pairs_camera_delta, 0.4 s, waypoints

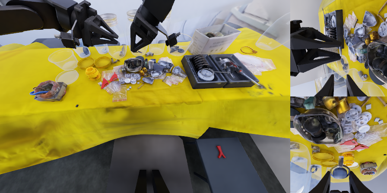R -37 -176 286, -53 39 75, -11 85 -52, 24. L -105 -199 278, 92 25 29, -38 43 82, 16. Base. Camera 289, -1 -50 -87

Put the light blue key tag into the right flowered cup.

R: position x=-2 y=+0 z=-1 rotation rx=-0.3 ry=-1.2 rz=-0.8 grip=-6 | L: position x=+4 y=+3 z=+1 rotation rx=-0.3 ry=+1.1 rz=-0.8 grip=+1 | base forward=+0 left=+0 turn_left=+0.0
